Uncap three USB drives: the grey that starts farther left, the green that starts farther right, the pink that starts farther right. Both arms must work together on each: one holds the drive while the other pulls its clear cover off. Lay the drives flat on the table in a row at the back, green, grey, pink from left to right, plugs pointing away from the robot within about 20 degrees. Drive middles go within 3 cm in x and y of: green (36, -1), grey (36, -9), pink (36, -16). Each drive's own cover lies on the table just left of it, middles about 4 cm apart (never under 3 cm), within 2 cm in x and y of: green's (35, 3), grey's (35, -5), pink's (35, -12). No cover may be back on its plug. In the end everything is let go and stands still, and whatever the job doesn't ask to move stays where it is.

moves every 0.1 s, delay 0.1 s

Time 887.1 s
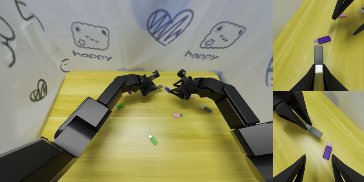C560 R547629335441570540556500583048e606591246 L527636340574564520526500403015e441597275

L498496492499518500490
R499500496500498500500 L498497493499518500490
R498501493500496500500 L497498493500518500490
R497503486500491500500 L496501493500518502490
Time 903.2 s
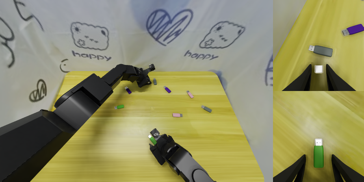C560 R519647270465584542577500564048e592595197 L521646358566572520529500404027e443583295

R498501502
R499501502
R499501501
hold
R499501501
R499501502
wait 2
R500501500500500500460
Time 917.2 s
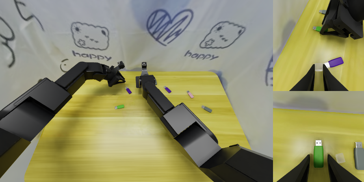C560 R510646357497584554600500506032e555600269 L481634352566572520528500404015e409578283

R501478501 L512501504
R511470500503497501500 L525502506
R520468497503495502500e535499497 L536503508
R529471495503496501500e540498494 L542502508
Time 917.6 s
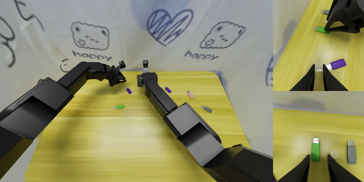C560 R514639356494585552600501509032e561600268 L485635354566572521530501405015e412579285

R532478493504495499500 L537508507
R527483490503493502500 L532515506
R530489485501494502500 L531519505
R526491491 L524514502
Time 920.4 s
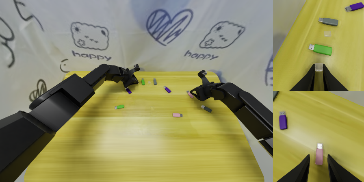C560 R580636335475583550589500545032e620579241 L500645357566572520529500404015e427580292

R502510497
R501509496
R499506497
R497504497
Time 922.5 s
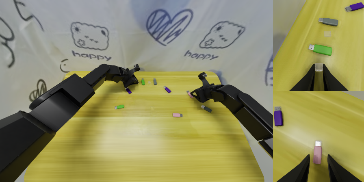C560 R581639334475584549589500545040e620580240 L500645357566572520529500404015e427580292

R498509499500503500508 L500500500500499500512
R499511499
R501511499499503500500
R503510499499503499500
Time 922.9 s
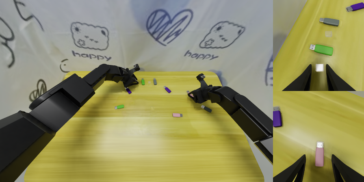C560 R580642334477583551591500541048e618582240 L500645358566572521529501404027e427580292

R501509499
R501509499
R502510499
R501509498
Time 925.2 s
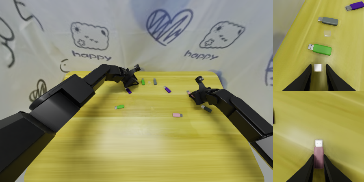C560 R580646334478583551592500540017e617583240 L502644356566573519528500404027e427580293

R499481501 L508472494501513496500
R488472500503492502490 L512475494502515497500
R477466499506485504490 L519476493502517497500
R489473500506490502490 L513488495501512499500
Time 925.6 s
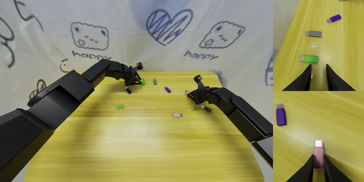C560 R574641332471583548587503549017e617582240 L507635351573568504507498400027e427578295

R485481498505489501490 L516493494501511500500
R473483495505485503490 L521494488500515499500
R476484498505488502490 L520494491500512498500
R477484500506488502490 L521493493500512498500
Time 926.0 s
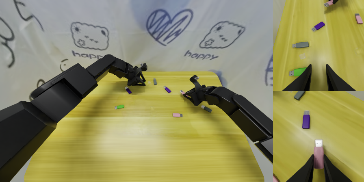C560 R566637330461579546579503562017e619581241 L514632346575566491490498401027e431573300

R470486497506484503490 L520495488500515499500
R476489497504487502490 L517496492500512500500
R475489498505488503490 L520494492501513499500
R473490498505487503490 L518496490501514499500
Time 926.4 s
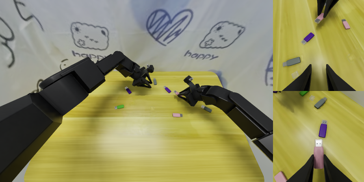C560 R557635329451576542567502574017e618580244 L520631340574564478473499404027e438570305

R475492498504489503490 L517496492500511499500
R478493500504492503490 L517496493500510500500
R484496499502494502490 L513499495501509500500
R486496499502495502490 L512499496501508500500
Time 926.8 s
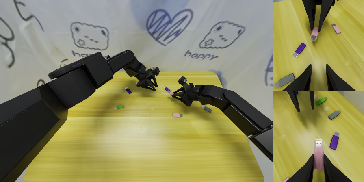C560 R548634327442572537555501583017e617581247 L527630335571561465456499410027e446565309

R489496502502496501490 L509499497501506501500
R492497502501496501490 L507499500501504501500
R493497502 L506499501
R495497502 L506499501
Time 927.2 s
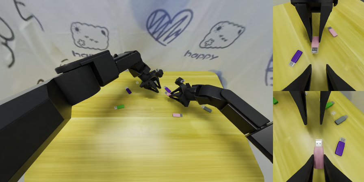C560 R544633327439571535551501586017e616581249 L530631332569561460450500413027e451562311

R493497501 L507499500e508493504
R492497500502499501490 L509498499e509494504
R492496500 L502502500502503503500
R494496500 L502497503
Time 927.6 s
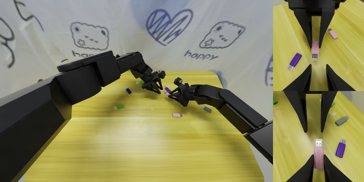C560 R543634327440571536551500586017e616582249 L533631331569561460450500413027e453562311

R496496500 L502498504
R496496500 L501497505
R496496500 L500498505
R496496500 L500497505
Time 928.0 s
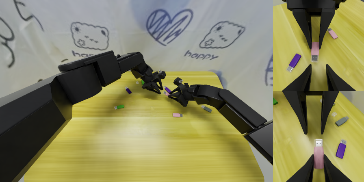C560 R543634327440571536551500586017e615582249 L533631331569561460450500414027e454561312

R497496500 L501497504
R497496500 L501497503
R498497500 L501499501
R499498500
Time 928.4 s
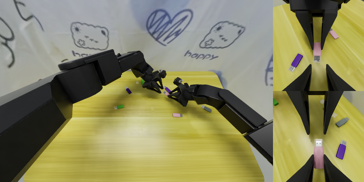C560 R543633327439571536551500586017e615582249 L533631332568561460450500414027e454561312

hold
hold
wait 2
L503500499500500500521
L505500498500500500521
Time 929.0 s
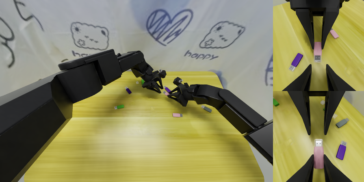C560 R542633327439571536550500586018e615582249 L533631332568562460450500414036e455561312

L508500497499500500511
L508501497
L508502497
L505501497
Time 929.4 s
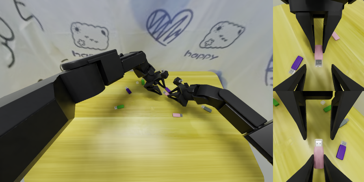C560 R542633327439571536550500586018e615582249 L536631331567562460449500414047e456561312

L503501498
L503501498
L503501497
L503500497
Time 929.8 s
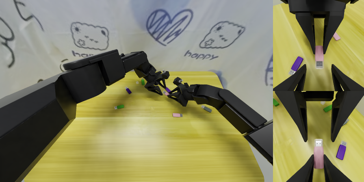C560 R542633327439571536550500586017e615582249 L536631331567563460449500414047e457561312

L502500498
L502500498
L502500498
L502500498
L501500498
L501501498
L501501498
L500501498
hold
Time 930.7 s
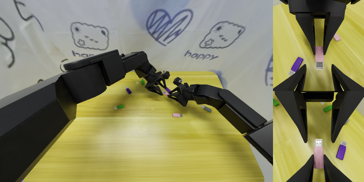C560 R542633327439571536550500586017e615582249 L537631331567562460449500414047e457561312

hold
hold
hold
L500499500500500499460
L500499501500500500460
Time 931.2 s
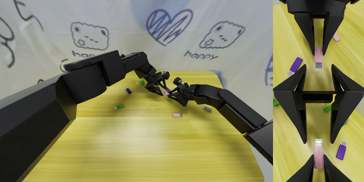C560 R542633327439571536550500586017e615582249 L537632331567562460449500414033e457561312

L499501501500500500467
L499500501500500500486
L499500500501500500486
L500500500501500500486
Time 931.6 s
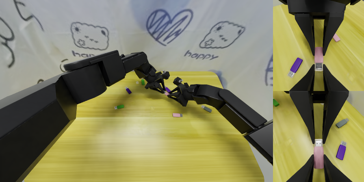C560 R542633327439571536550499586017e615582249 L537631331568562460449500414015e457561312

L498500501
L498499501
L492499504
L487497507
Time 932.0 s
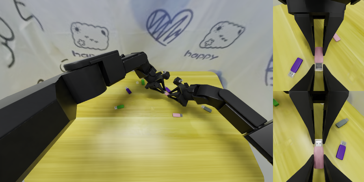C560 R542633327439570536551499586017e615582249 L537631331568562460449500414015e456561312

L480496513500494502490
L473497518501489503490
R502502504499501499490 L471497522501483502490
R502502509499503499490 L477501517501480503490
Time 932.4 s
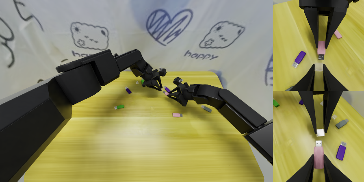C560 R542633327439571536550499586017e615582249 L529630337570565471462498407015e449565309

R503501516498509499490 L489500510500481501490
R502501520497513500490 L492498510500482501490
R501501522498516500490 L489499515501481502490
R504502524497520499490 L487500516502481502490
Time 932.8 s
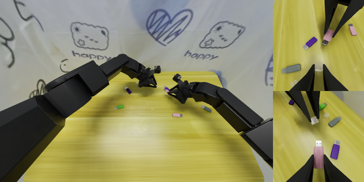C560 R544633334448573543564500577018e612585250 L526632343573568492491498400015e438574301

R502502523496520499490 L488502513501481502490
R500502521496519500490 L490502512500482502490
R500503521497519500490 L492500512501484502490
R502505523497519499490 L492500512501485502490
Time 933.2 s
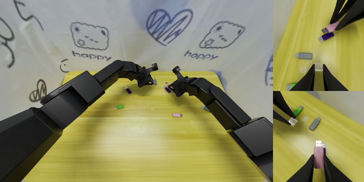C560 R546633343464577553583502555017e604590252 L522634349569572512518499402015e434581295

R502507522496519499490 L493500509501490500490
R503508523496520498490 L494501507500494500490
R503507525497520498490 L493500506500497501490
R502509524496519499490 L496499503
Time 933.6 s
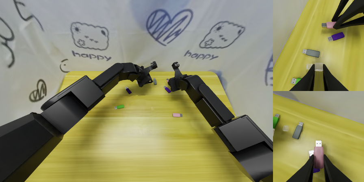C560 R548636350480580556594501533017e596595254 L521634352567572519528500404015e434583292

R501508514497512500490 L496500502
R501511510498509500490 L496500502
R506514508498511499490 L497500502
R502516508497510499490 L497499502
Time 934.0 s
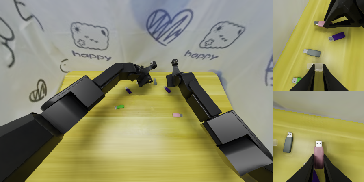C560 R550640356493583556599500513017e588597259 L521634352567572519528500404015e434583292

R499511507497507500490 L497499502
R500509505498504500490 L497499502
R502509503 L497500502
R502510501 L498500501
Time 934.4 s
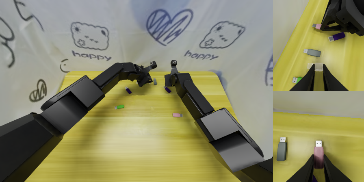C560 R550643357496584555600500508017e584598261 L521634352567572520528500404015e433583292

R501510501
R499508501
R499507500
R499505501
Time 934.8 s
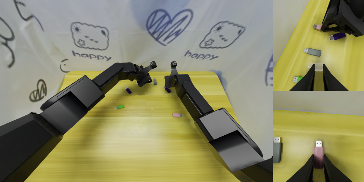C560 R550645357496584554600500507017e584598261 L520634352567572520528500404015e433583292

R499504501
R499503501
R498502501
R499502501
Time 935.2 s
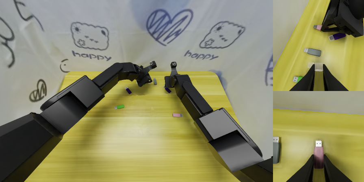C560 R550646357496584554600500507017e583598261 L520634352567572520528500404015e433583292

hold
hold
hold
hold
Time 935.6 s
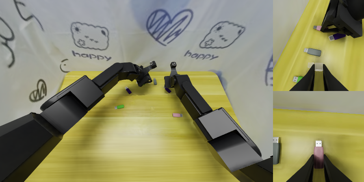C560 R550646357497584554600500506017e583598261 L520634352567572520528500404015e433583292

hold
hold
R499500500500500500517
R499500500500500500517
R500500500500500500514
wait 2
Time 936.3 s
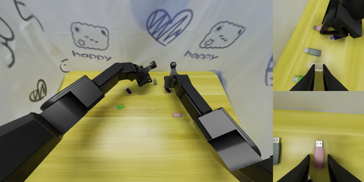C560 R550646357496584554600500507032e583598261 L520634352567572520528500404015e433583292

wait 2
R500497500
R500495500
R501480497 L505500502
R502467494 L511501504
R504459488504499500500 L523501505
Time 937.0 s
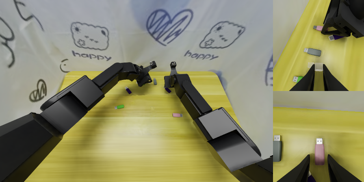C560 R548641356496585552600501506032e584598260 L520635352566573520529500404015e435583293

R513463480504500499500 L534501507
R518471472 L541499506
R512480479 L529501503
R510480483503499500500 L523508502
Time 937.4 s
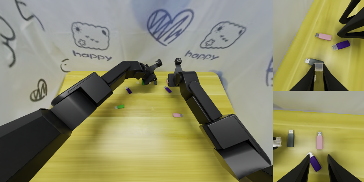C560 R551632349496585553600501506032e588598255 L529635355567571521530500404015e442582296

R510482481 L521513503
R513484479 L524513501
R510487482 L523510500
R509487487 L518508501
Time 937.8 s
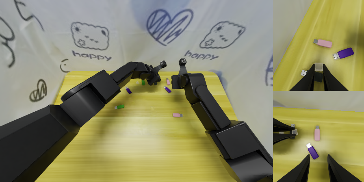C560 R553626343495584554600502506032e591598250 L536639357567571520530499404015e450580299

R508491490 L513506501
R508493491 L510506499
R508494490 L508506498
R508493490 L507507497
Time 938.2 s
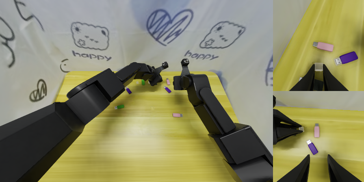C560 R553624340495584554600502507032e593598247 L538642358567572520530499405015e454578300

R509493490 L508506498
R508494491 L509504498
R507495494 L509503498
R506497496 L509502498
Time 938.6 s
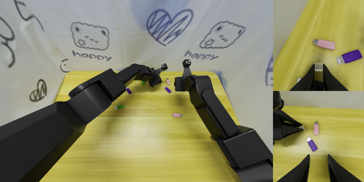C560 R554623338495584554600502507032e594598246 L537645358567572521530499405015e455578300

R506497497 L508500497
R506497497 L509498497
R507497497 L510497497
R505498497 L509498497
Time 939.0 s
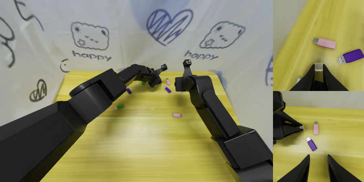C560 R555622338495584555600501507032e594598245 L537646358566572521531499405015e456577301

R502499498 L510497497
L507498498
L504498500
hold
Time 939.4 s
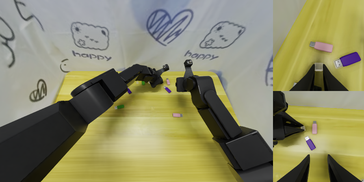C560 R555622337496584555600501507032e595598245 L540645357567572520529500404015e457577301

hold
hold
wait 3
L500500500500499500514
L500500500500499500514
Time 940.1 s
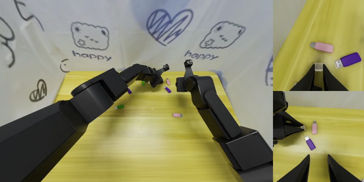C560 R555622337496584555600501507032e595598245 L540645358566572520529500404015e457577301

L501500499500500500512
hold
hold
hold
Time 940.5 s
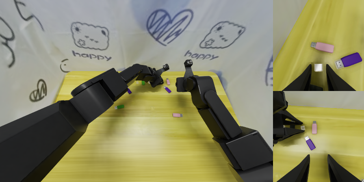C560 R555622337496584555600501507032e595598245 L539645358566572520529500404027e457577301

hold
L500498500
L500496500
L500487500
L497481500
L483468497
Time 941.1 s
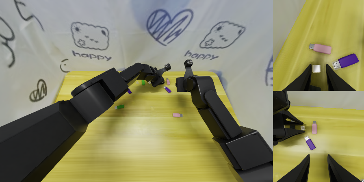C560 R555622337496584555600501507032e595598245 L542641356566573519527500404027e454578300

L464462496
L452462494502499498500
L451463491502500497500
L464474491502500498500
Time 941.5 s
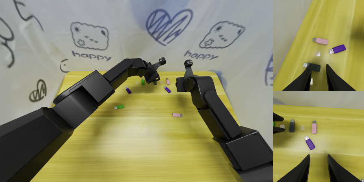C560 R555622337496584555600501507032e595598245 L527628353566573518528499404027e440581295

L475485496
L485491496
L487493497
L484496499
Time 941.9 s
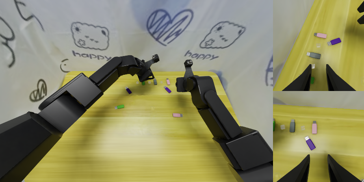C560 R555622337496584555600501507032e595598245 L521623352566572520528501404027e431582292

L483498499
L488499499
L489499499
L488499499
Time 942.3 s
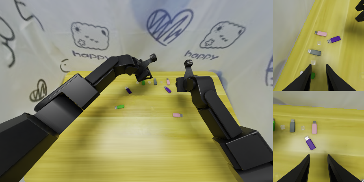C560 R555622337496584555600501507032e595598245 L519622351566572520528501404027e429582291

L485499499
L486499500
L490500500
L493500500
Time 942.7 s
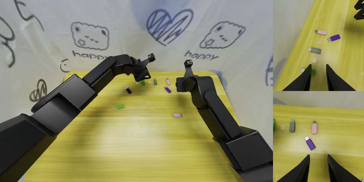C560 R555622337496584555600501507032e595598245 L516621351566572520528501404027e427582291

L493501500
L493501500
L494501501
L497500500
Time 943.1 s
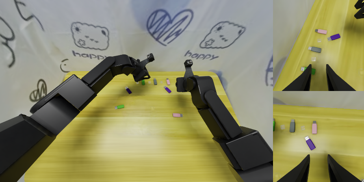C560 R555622337496584555600501507032e595598245 L515622351566572520529500404027e427582290

hold
hold
hold
hold
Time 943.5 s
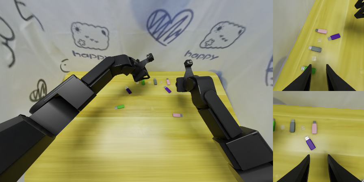C560 R555622337496584555600501507032e595598245 L515622351566572520529500404027e426583290

hold
hold
hold
hold
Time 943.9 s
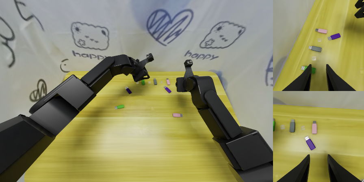C560 R555622337496584555600501507032e595598245 L515622351566572520529500404027e426583290

hold
hold
hold
hold
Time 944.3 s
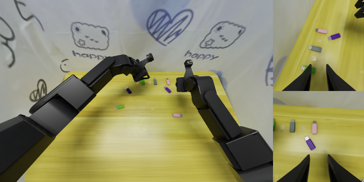C560 R555622337496584555600501507032e595598245 L515622351566572520529500404027e426583290

hold
hold
hold
hold
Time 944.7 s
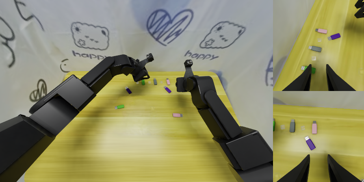C560 R555622337496584555600501507032e595598245 L515622351566572520529500404027e426583290

done
